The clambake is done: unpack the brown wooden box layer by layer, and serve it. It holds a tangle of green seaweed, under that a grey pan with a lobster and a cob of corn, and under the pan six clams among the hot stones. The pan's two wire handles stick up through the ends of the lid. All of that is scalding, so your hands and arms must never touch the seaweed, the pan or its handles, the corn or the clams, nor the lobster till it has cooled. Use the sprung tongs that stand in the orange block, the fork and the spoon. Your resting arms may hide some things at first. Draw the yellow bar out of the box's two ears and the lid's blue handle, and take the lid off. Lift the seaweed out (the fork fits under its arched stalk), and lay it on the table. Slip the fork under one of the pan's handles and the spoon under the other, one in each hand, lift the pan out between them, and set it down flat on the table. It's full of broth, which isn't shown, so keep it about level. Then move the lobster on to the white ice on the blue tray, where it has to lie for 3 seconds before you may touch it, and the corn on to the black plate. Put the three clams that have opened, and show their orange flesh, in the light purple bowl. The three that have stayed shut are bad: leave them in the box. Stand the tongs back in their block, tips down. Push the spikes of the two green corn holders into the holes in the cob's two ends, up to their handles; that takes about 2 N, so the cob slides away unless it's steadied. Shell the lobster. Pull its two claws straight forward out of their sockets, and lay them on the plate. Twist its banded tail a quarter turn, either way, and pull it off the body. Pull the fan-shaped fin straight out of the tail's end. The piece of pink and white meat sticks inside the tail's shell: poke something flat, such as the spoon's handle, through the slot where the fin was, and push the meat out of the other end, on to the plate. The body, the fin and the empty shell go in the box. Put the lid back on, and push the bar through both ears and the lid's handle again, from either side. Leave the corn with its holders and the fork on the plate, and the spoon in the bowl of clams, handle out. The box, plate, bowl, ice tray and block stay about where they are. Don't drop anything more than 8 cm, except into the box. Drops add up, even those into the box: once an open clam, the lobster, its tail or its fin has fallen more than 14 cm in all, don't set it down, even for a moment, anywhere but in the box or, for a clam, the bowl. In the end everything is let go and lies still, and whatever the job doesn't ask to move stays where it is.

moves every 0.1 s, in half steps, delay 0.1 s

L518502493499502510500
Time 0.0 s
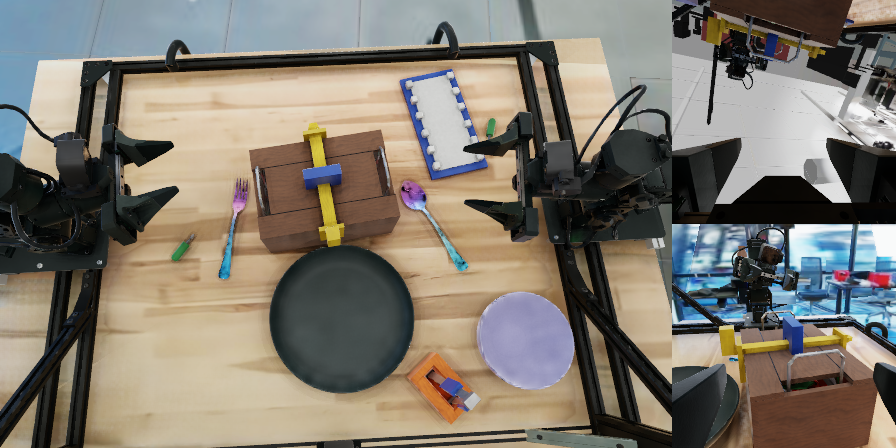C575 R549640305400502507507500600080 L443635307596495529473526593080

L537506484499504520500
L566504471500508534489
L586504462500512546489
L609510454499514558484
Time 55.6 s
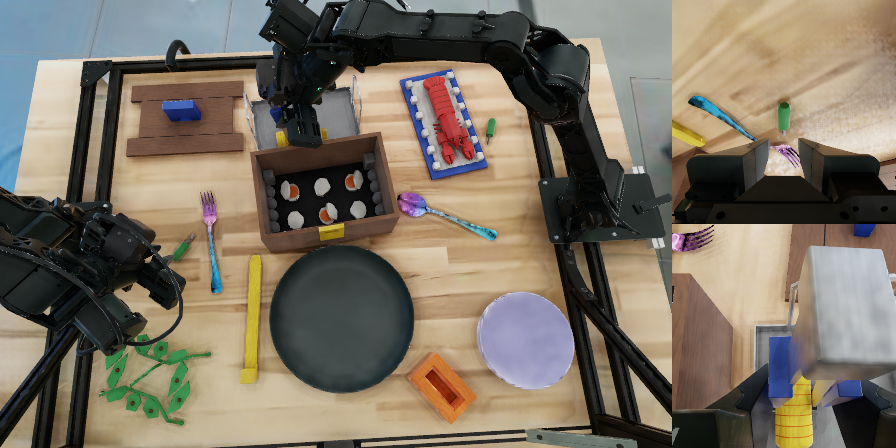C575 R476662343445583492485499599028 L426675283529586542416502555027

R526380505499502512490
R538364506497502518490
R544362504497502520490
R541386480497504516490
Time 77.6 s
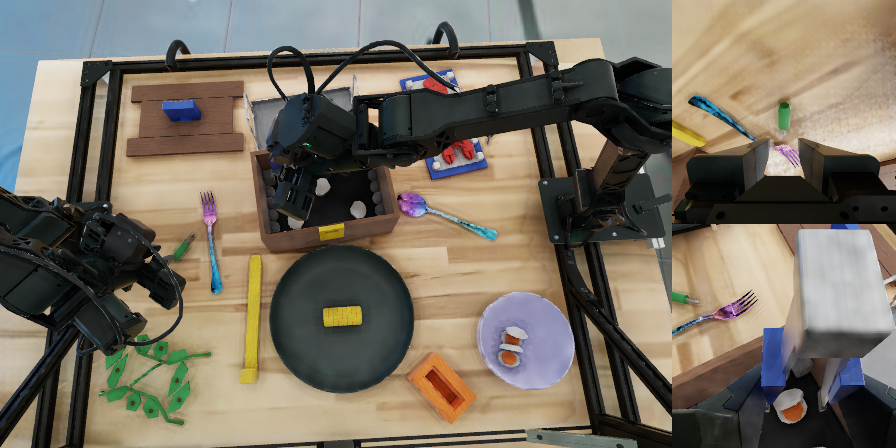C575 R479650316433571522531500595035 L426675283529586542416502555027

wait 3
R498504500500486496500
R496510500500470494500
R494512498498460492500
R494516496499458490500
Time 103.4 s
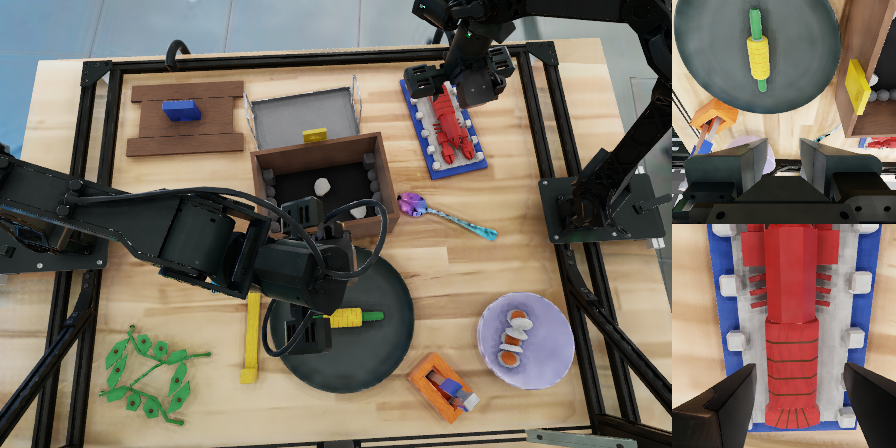C575 R555672360500600501403500478047 L501641266550587501494502600029

hold
hold
hold
hold
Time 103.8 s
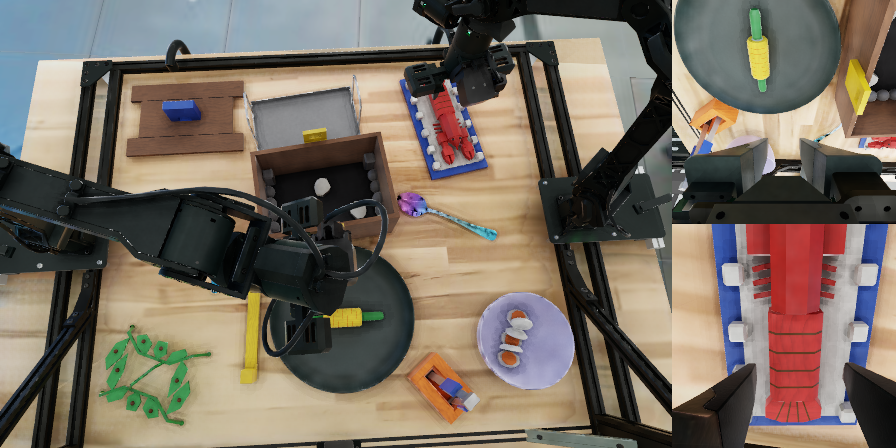C575 R555673361500600501403500477047 L501641266550587501494502600029

R500524502
R500548504
R500558502
R500554502
R500532502500500498460
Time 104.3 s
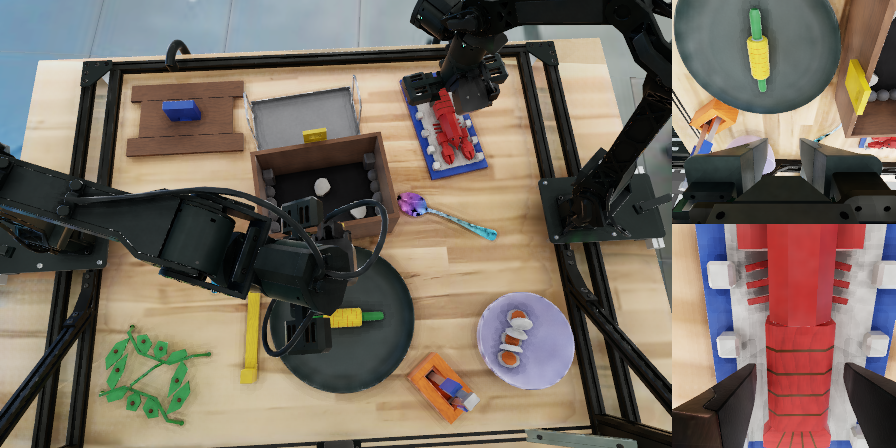C575 R555681361500600502403500477047 L501641266550587501494502600029

R500512502500500500460
R500500500500500500464
R500500500500500500466
R500500500500500500466
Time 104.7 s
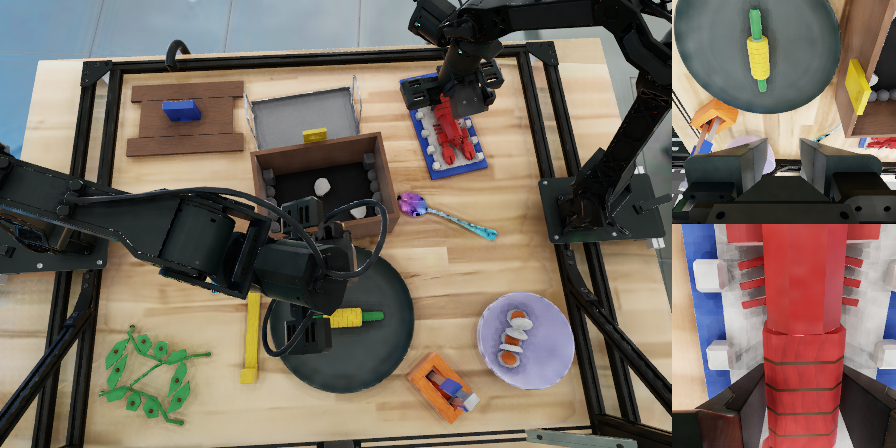C575 R555684361500600501403500477035 L501641266550587501494502600029

R500500502500500500466
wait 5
R500482500
R500464498
R499448484498508500490
R498446468496516500490
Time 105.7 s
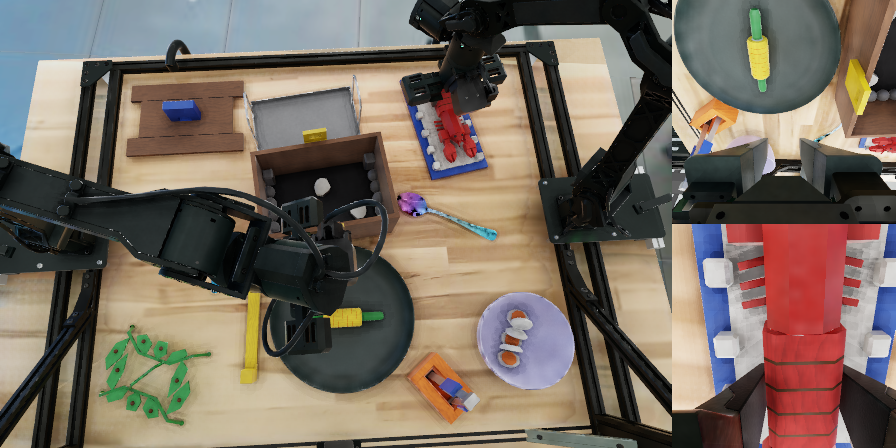C575 R555678361500600501402500478034 L501641266550587501494502600029

R493442436490534501490
R490442415488548501490
R485446395486556503490
R488450387484560503490
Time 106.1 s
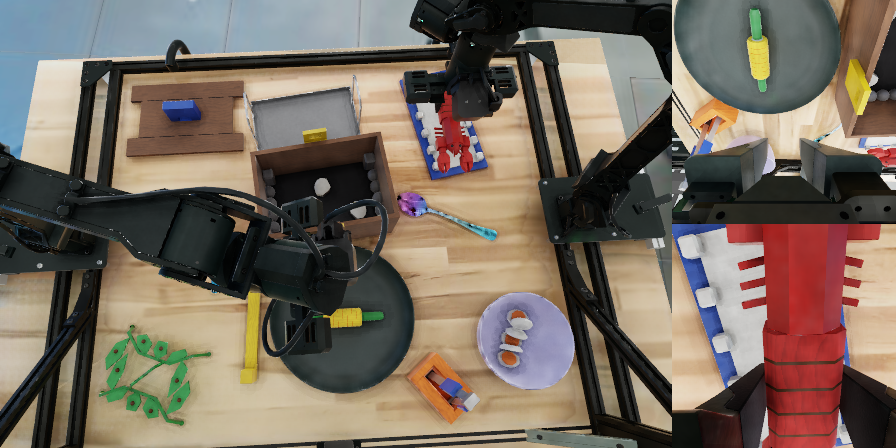C575 R554668348499600496400499503034 L501641266550587501494502600029

R488456383484562503490
R486460381484562503490
R486468377484560507490
R486474377484560507490
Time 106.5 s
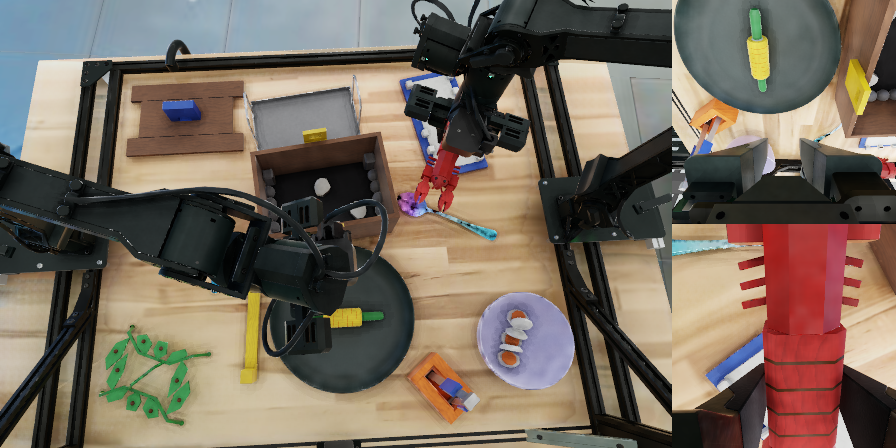C575 R551658321492599487413499549034 L501641266550587501494502600029

R486484375485562509490
R484490375487562509490
R484502375487562511490
R484506377489564511490
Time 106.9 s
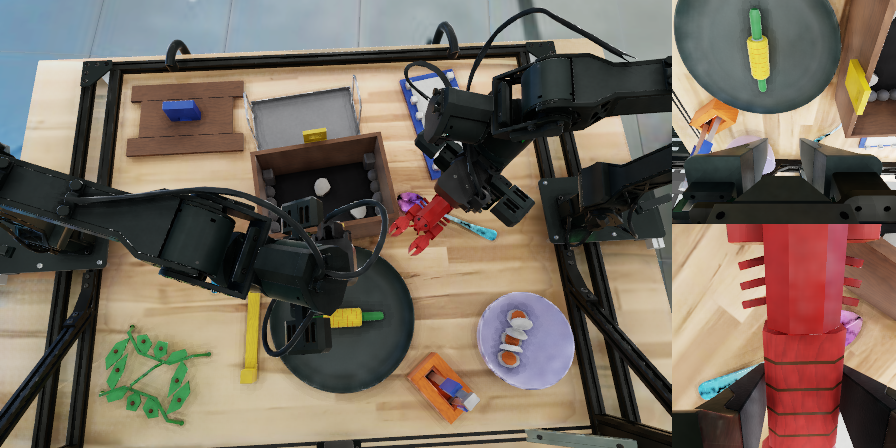C575 R548656300481597485437500578034 L501641266550587501494502600029

R486512379491562512490
R486512381493560512490
R487514399493552512490
R488514417495546510490
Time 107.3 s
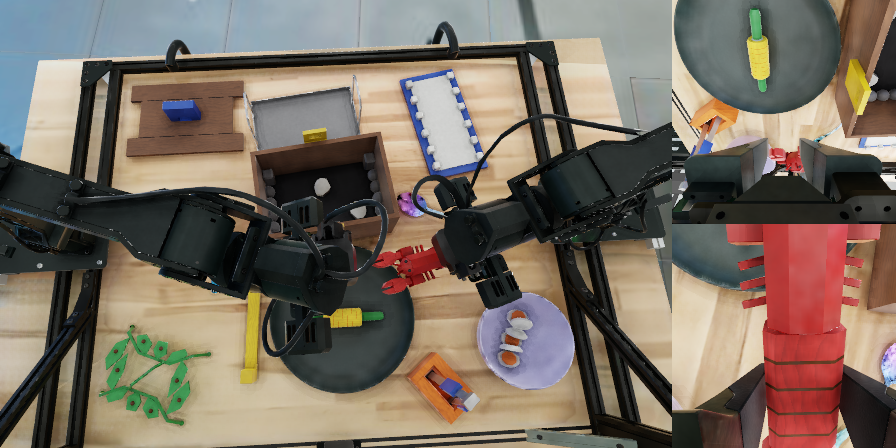C575 R545659276468595492475499597034 L501641266550587501494502600029

R491510439496532508490
R492506454498524506490
R495502480500512502490
R498500494
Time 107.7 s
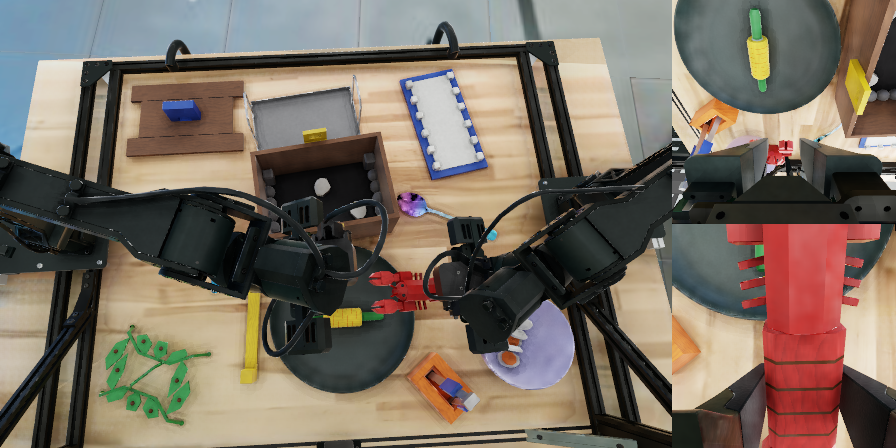C575 R544661264463593499497500600034 L501641266550587501494502600029

hold
hold
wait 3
L520502503
L538506504502500502500
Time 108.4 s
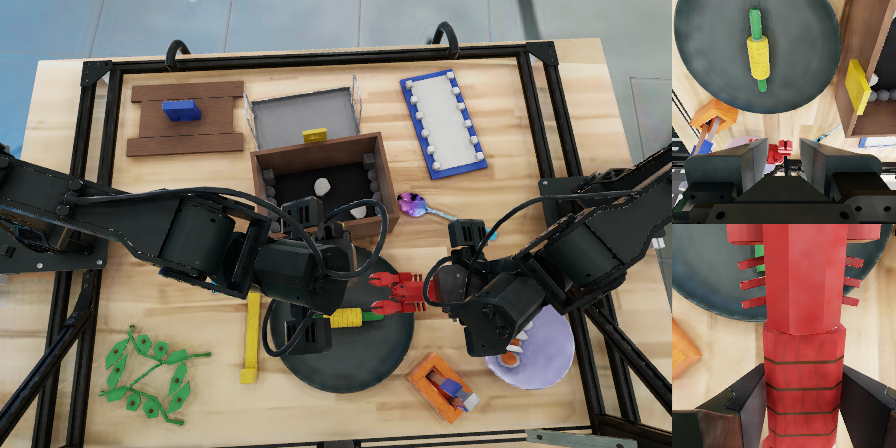C575 R543661265463593499496499600034 L501641266550587501494502600029

L558512507
L570518508502500502500
L558528505
L540530504
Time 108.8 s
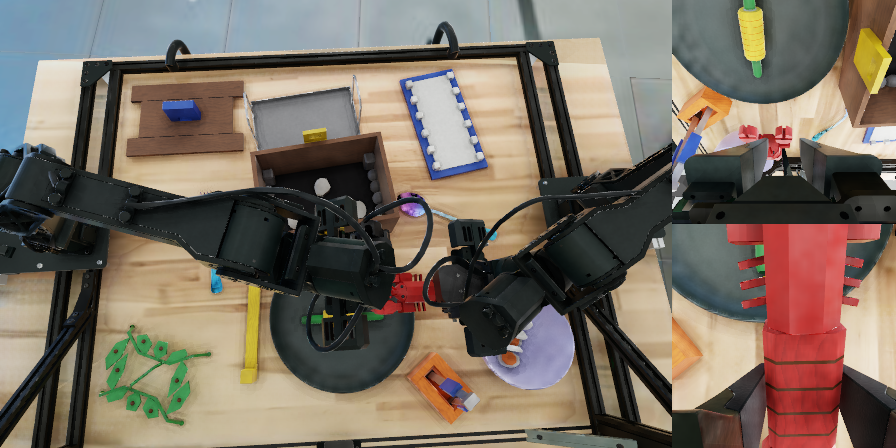C575 R543661265463593499496499600034 L514645268549587502493501600029

L526534499
L520534501
L510522503502500502470
L504508500502500502470
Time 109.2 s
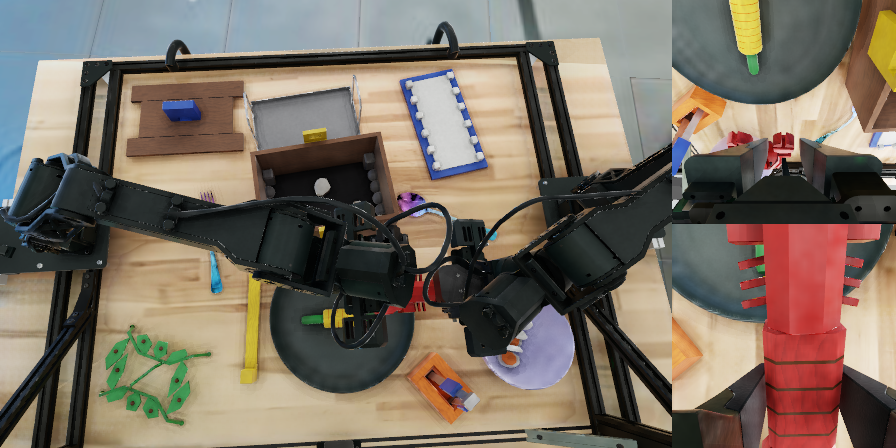C575 R543661265463593499496499600034 L518650268548587502493501600024

L500500498500500500481
L500500500500500500481
L498500500500500500481
hold
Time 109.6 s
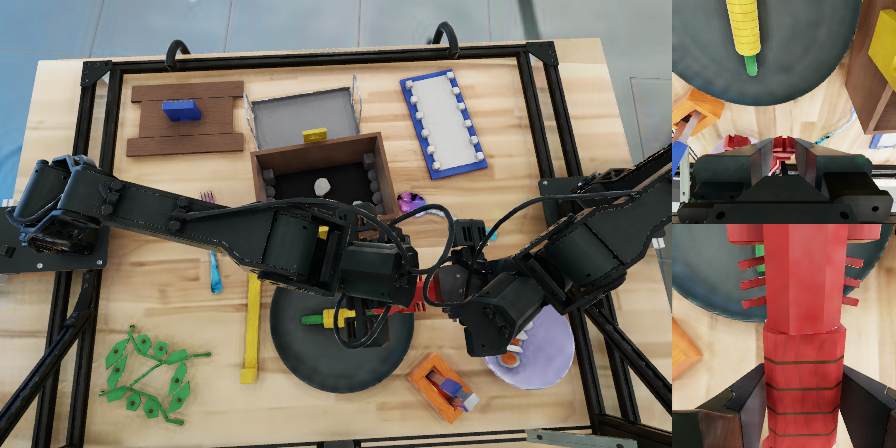C575 R543661265463593499496499600034 L518651268548588503494500600019

hold
hold
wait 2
L484494499
L470488498
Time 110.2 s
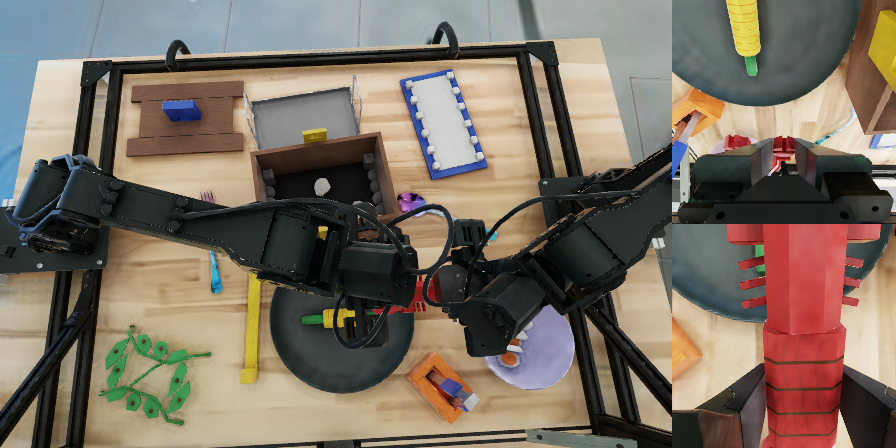C575 R543661265462593499496499600034 L517651268548588503494500600019

L464486498
L468486498
L480502501500494500490
L488516503500488500490
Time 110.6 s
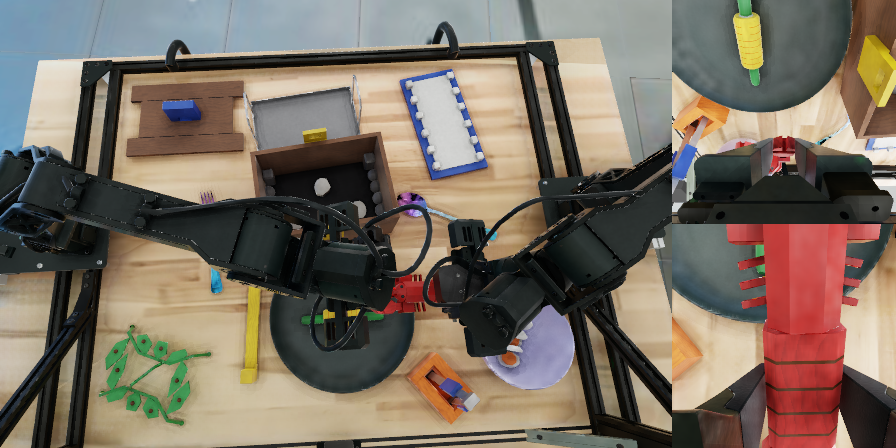C575 R543661265463593499496499600034 L511648267548588503493500600019

L492544506498472498490
L494568508498458496490
L493590510498444496490
L491602510498438496490
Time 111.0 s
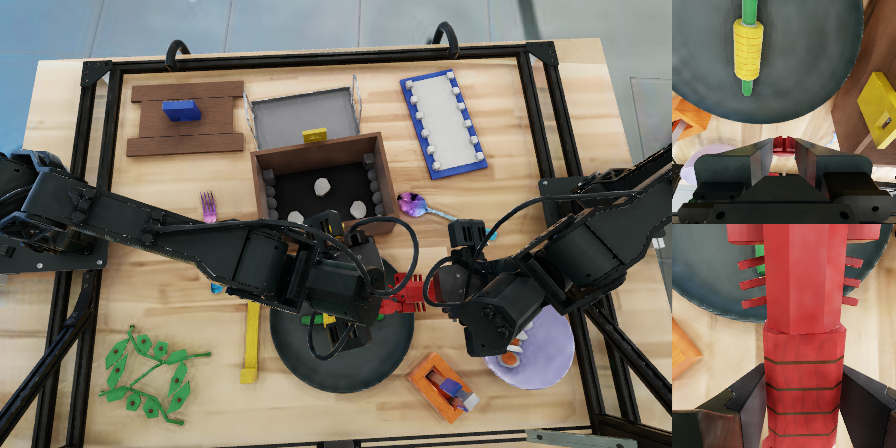C575 R543661265463593499496499600034 L509658268548587513472501596019

L494598508498448496490
L496588508498462498490
L500564504500482500490
L500548502500494500490
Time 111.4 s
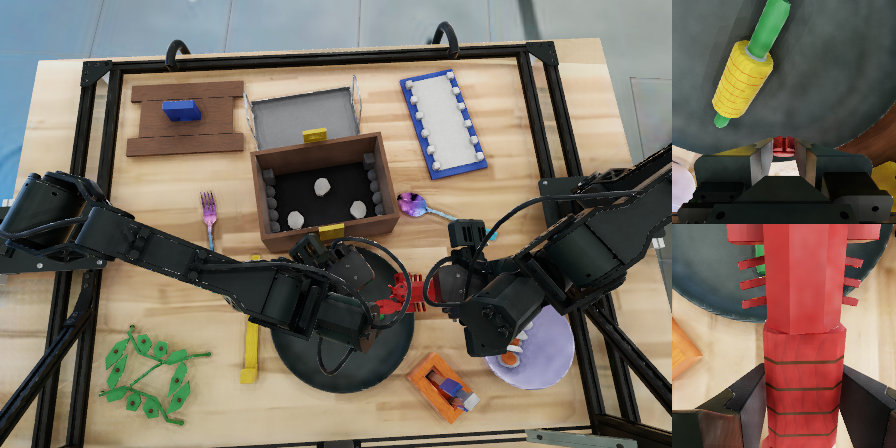C575 R543661265463593499496499600034 L508676270543586528443502582019

L502522500500500500514
L500508502500500500508
L500500500500500500506
hold
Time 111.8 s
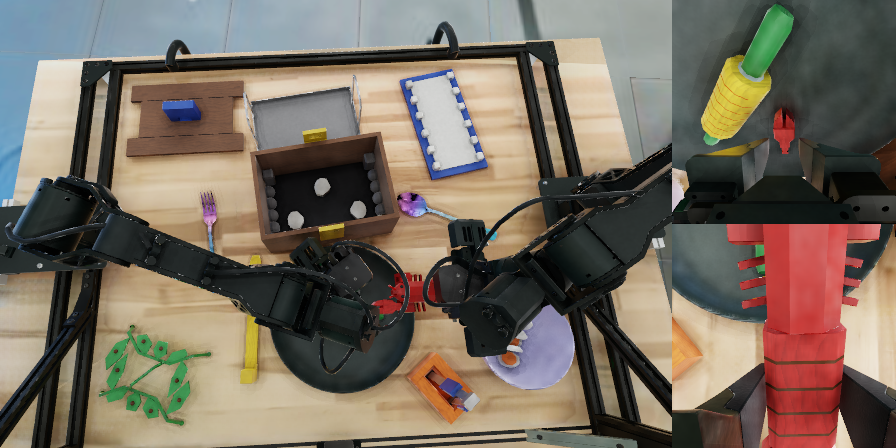C575 R543661265463593499496499600034 L508681270543586528442502581027

hold
hold
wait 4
L494480496
L486460491
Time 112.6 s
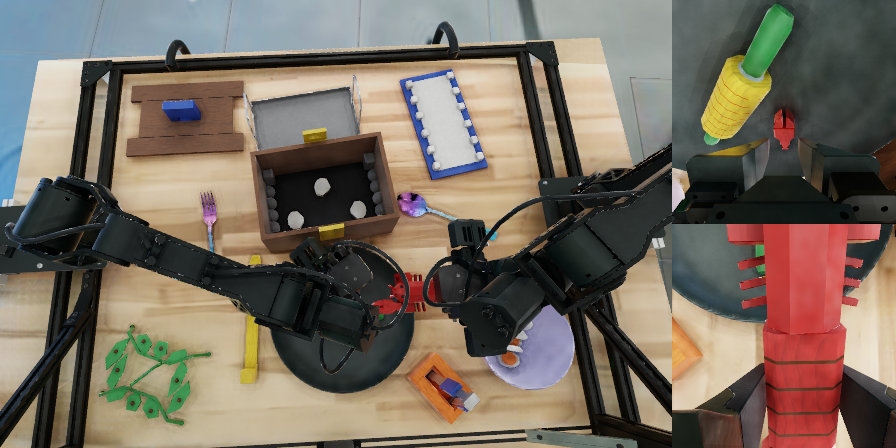C575 R543661265463593499496499600034 L508680270543586528442502581027

L489428487500514500500
L495406488500528502500
L503384486500542502500
L507376484502550504500
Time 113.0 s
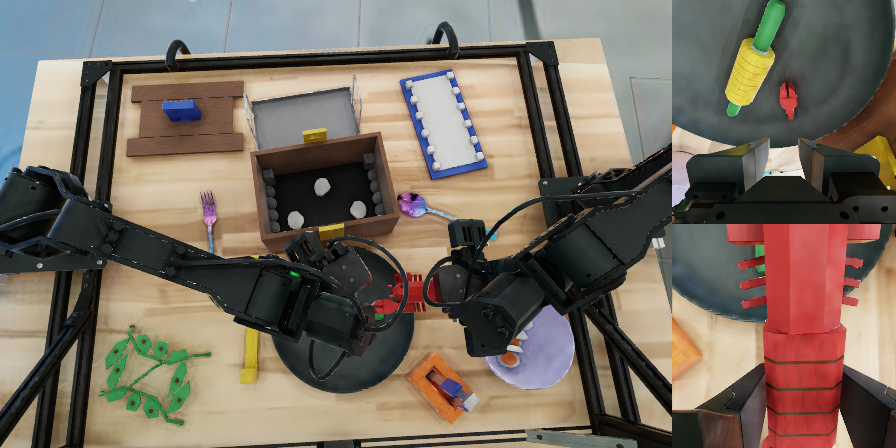C575 R543661265463593499496499600034 L507665267545586522453502588027

L513398479502548504500
L517422477500540502500
L526454465500532502500
L534476456502530502500
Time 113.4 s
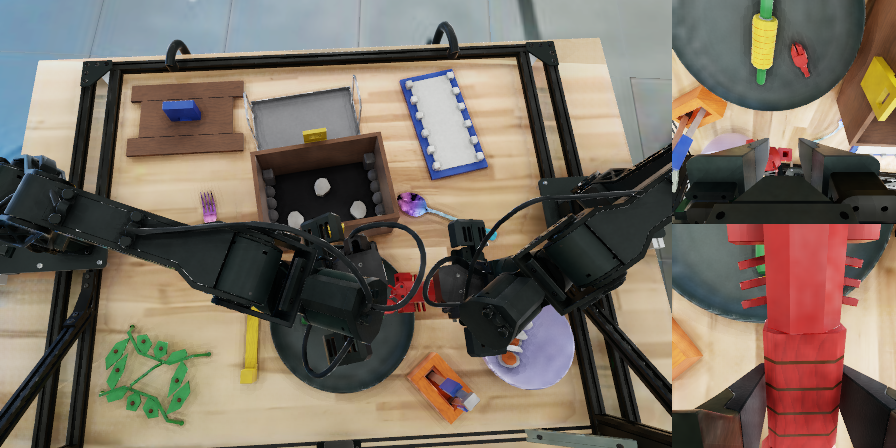C575 R543661265463593499496499600034 L510646263549587508481502598027

L532502468502520502500
L527518483500512502500
L524532495
L526540499
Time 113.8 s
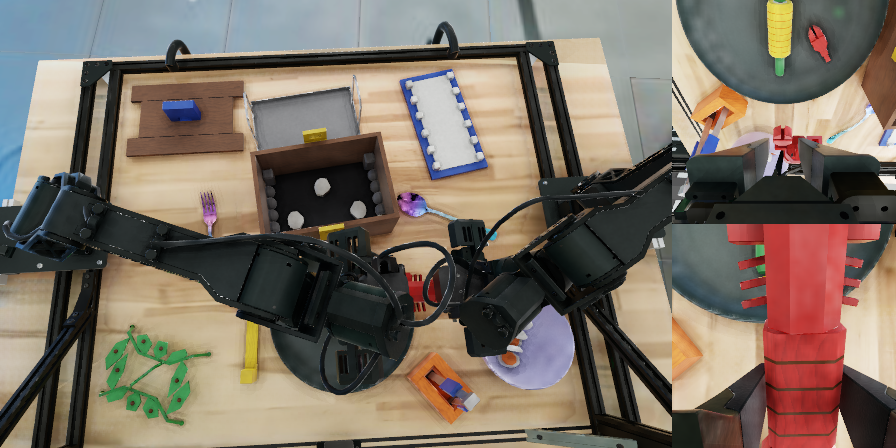C575 R543661265463593499496499600034 L516646258548588502493501600027

L516528501500500500473
L504512500500500500473
L500500500500500500481
L500502500500500500482
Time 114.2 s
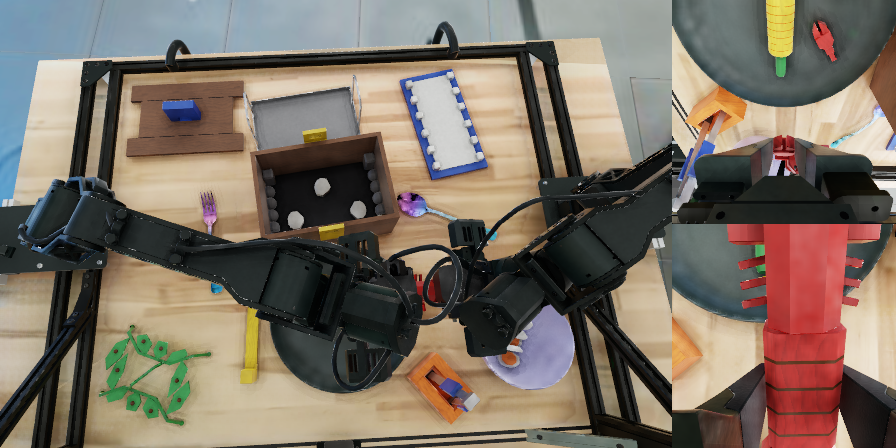C575 R543661265463593499496499600034 L518651258548588502494502600019

L500500500500500500482
hold
hold
hold
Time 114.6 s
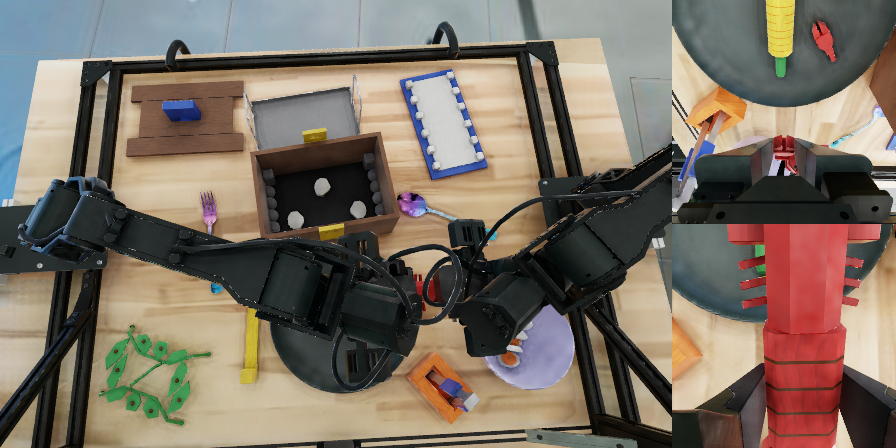C575 R543661265463593499496499600034 L518651258548588502494502600019

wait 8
L484494499
L466488498
L462486498
L464486498
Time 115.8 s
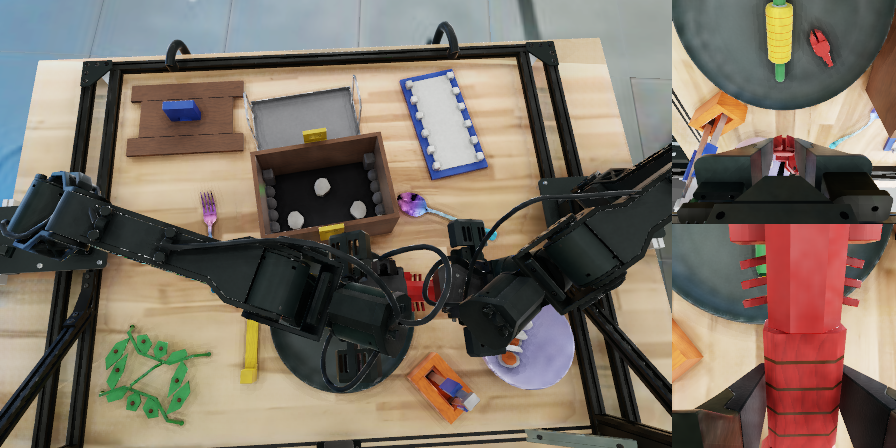C575 R543661265463593499496499600034 L514649257548588502494501600019

L472508507500490498490
L473528513502480494490
L461562524503464490490
L448580531503454486490
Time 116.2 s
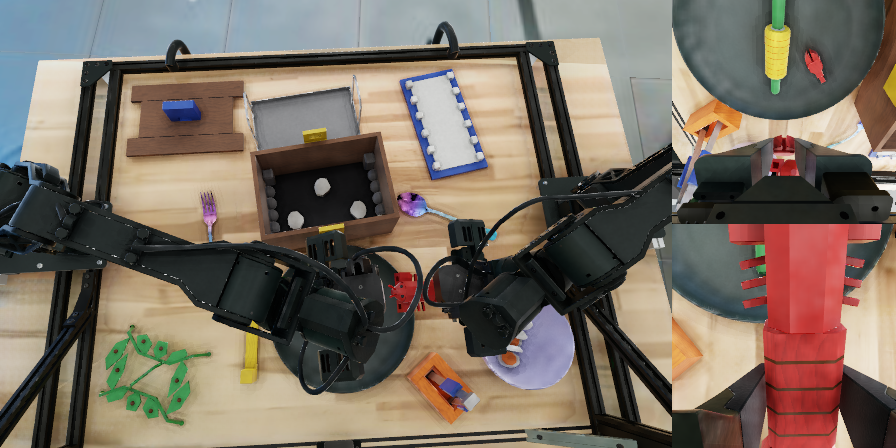C575 R543661265463593499496499600034 L508652259550587507485500599019

L442596535503448484490
L442598537503446482490
L454592530503456484490
L465584522503466488490
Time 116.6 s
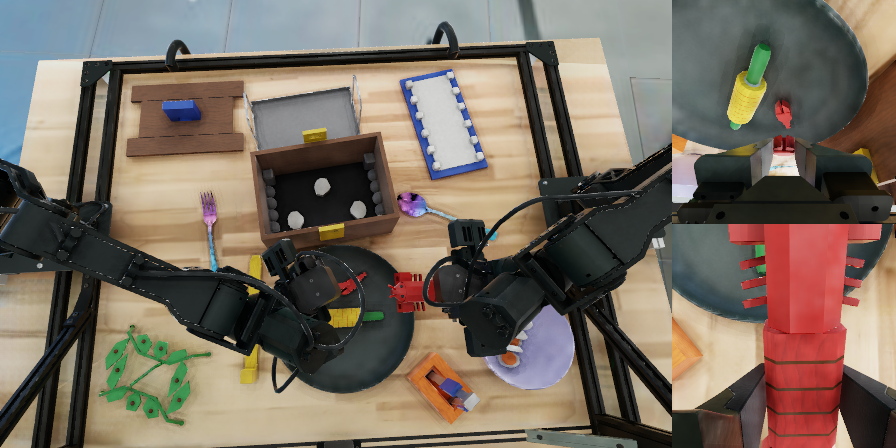C575 R543661265463593499496499600034 L496673266553579530449502586019

L481564511502482494490
L494550506500494498490
L500524500500500500514
L500508500500500500509
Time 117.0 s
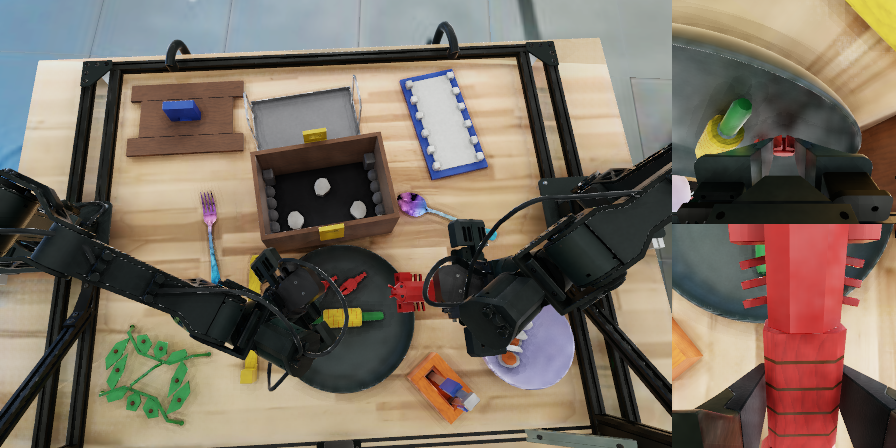C575 R543661265463593499496499600034 L493682268553578535442503582019

L500500500500500500506
hold
hold
hold
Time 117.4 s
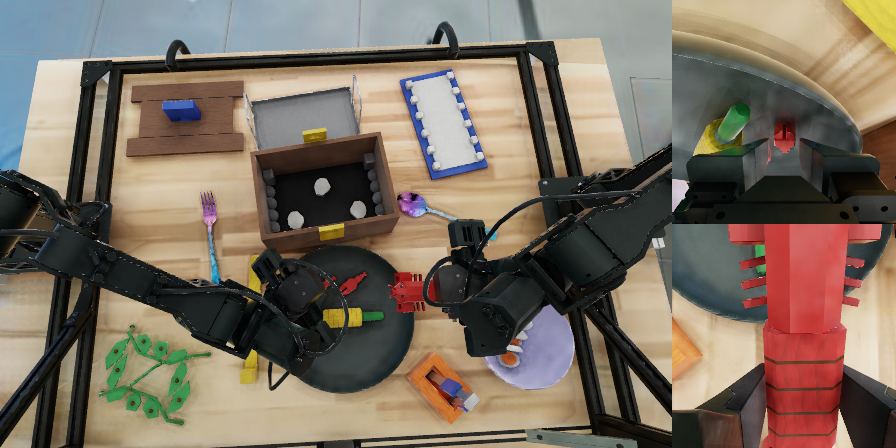C575 R543661265463593499496499600034 L493683268553578535442502582027

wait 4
L494484496
L486466491
L505444488505510490508
L525432489507520480508
L555416489512538469520
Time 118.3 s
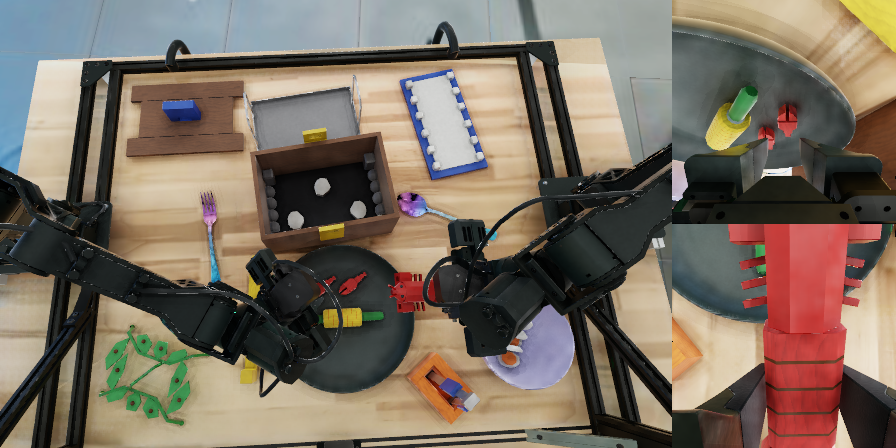C575 R543661265463593499496499600034 L494674266559573533448504585034

L575402490516548459516
L587400488518552455524
L585404488518550455516
L573426492514540463516
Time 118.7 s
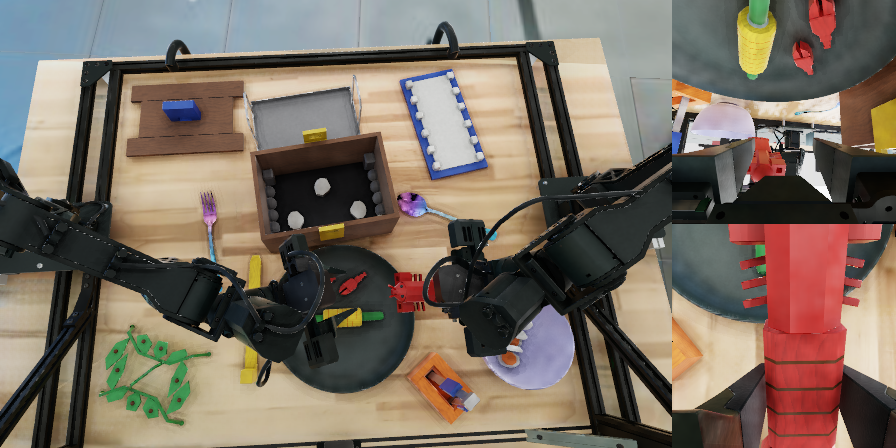C575 R543661265463593499496499600034 L508657264583553517477504597058

L560444493511532473509
L556482499505516486505
L556508499502506496500
L554520501
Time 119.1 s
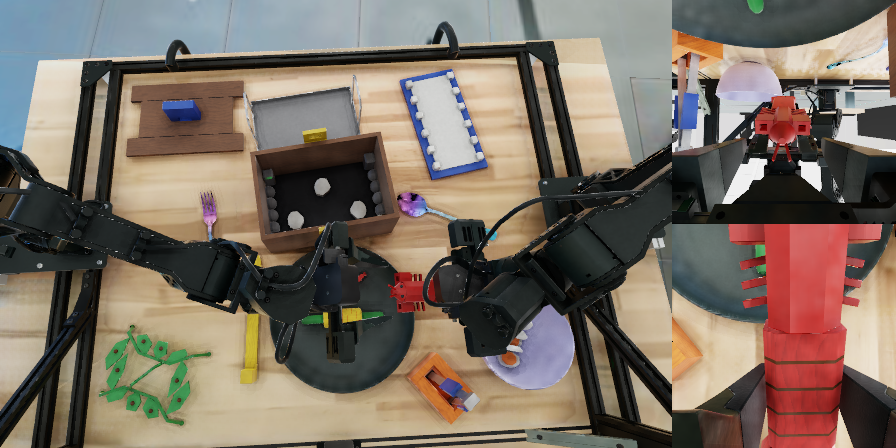C575 R543661265463593499496499600034 L521649263592538503496501600071

L550518503
L530510500500500498460
L510504501500500500460
L500500500500500500460
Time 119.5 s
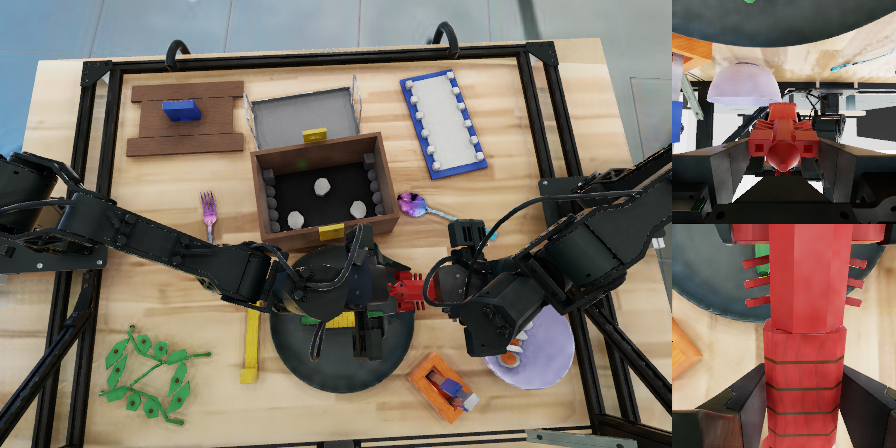C575 R543661265463593499496499600034 L529653264592538504496501600058

L500498500500500500460
L500500500500500500460
L500500500500500500460
hold
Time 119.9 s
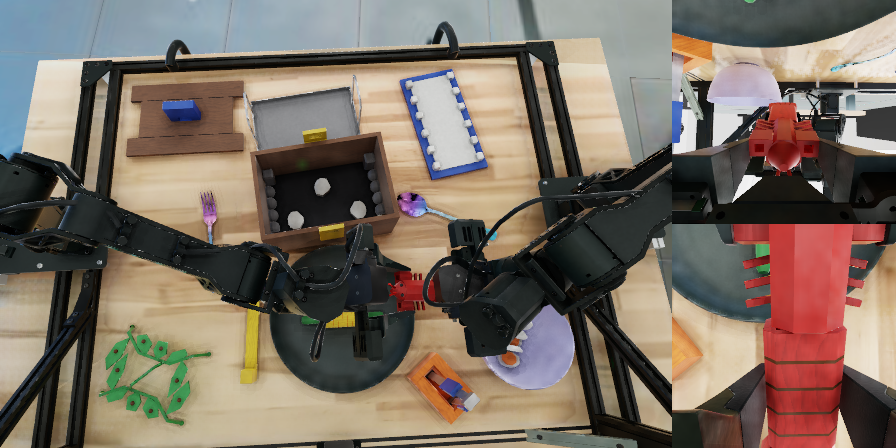C575 R543661265463593499496499600034 L529653264592538504496501600058

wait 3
L502500500514506501490
L502498500530512500490
L502498502556522501490
L502498504576528502490
L502498506590532503490
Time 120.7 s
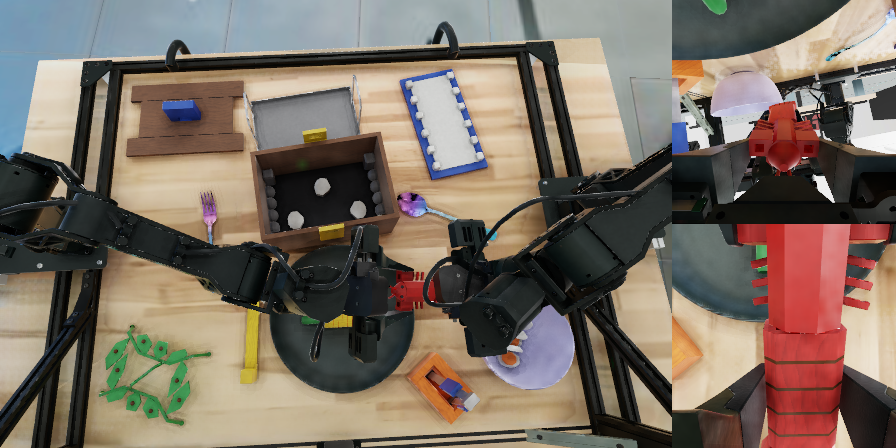C575 R543661265463593499496499600034 L529653264592538504507474596058

L502498504596534503490
L502496504598536503490
L502494502598536503490
L502494502590534505490
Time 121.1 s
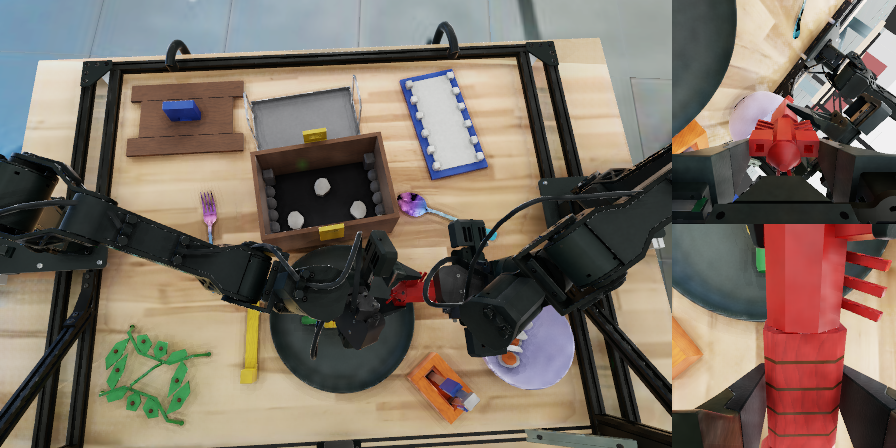C575 R543661264463593499496499600034 L529653264592538504530423556058

L502494502584532502490
L502494502560522501490
L500496502540514500490
L484490499518506501490
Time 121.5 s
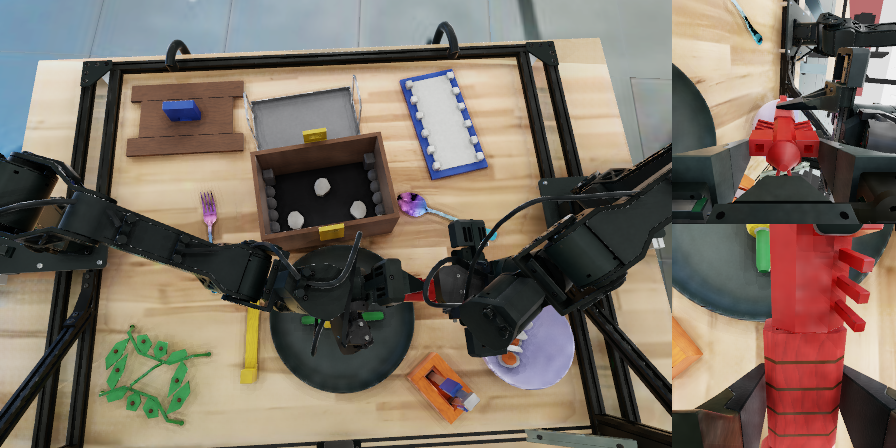C575 R544661264463593499496499600034 L529652264592538504538408504058

L468486498506502500490
L462482500
L462484500
L478490499
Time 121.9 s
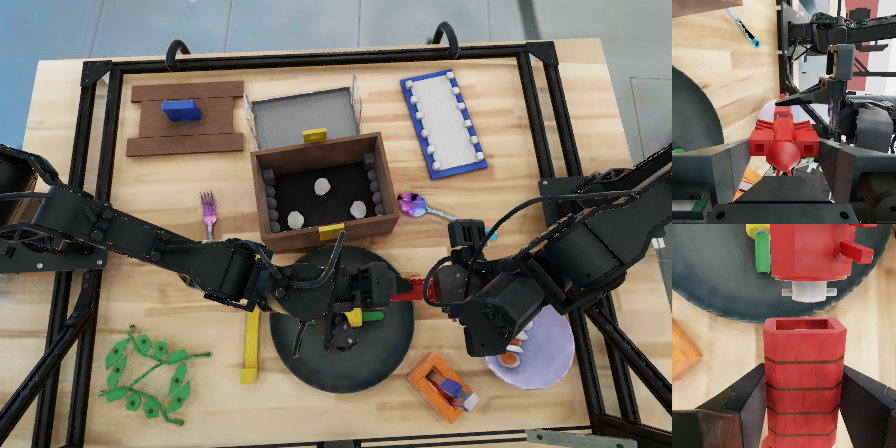C575 R543661265463593499496499600034 L524649264592538504538408499058

L492496500
hold
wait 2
R494502498502482496490 L493488512494492508490
R486502495506466492490 L485482523487484515490
